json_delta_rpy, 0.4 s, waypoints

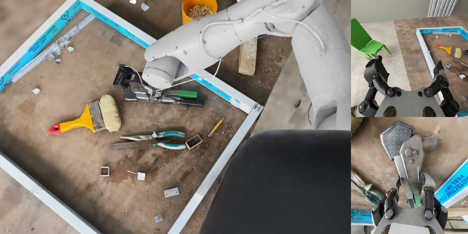R 455 -285 28, 18 -2 -98, 22 -97 6, 49. L 457 338 259, 92 -27 -27, -27 -96 4, 121. Camera 211 25 945, 15 -28 -95, -88 -48 0

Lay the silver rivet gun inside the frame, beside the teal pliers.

{"right": {"position": {"x": -0.4, "y": 0.1, "z": -9.9}, "rotation": {"roll": 0.0, "pitch": 0.1, "yaw": 0.1}, "grip": 0.04}}
